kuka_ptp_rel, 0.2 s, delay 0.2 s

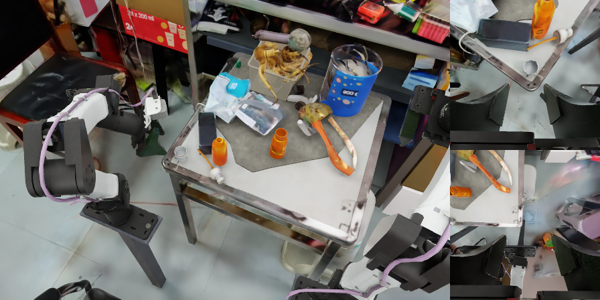R joints -11 85 110 -87 -6 -10, 274 -331 309, 48 1 -87, 2 -100 -1, 87. L joints 28 65 35 -50 54 79, 213 269 86, 46 -67 -58, -83 -56 -2, 66. Camera -251 -122 854, 53 23 -81, 39 -92 0

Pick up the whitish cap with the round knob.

L: PTP_REL {A1 -0.07, A2 0.04, A3 -0.05, A4 0.17, A5 -0.01, A6 -0.08}
L: GRIP(64.9)
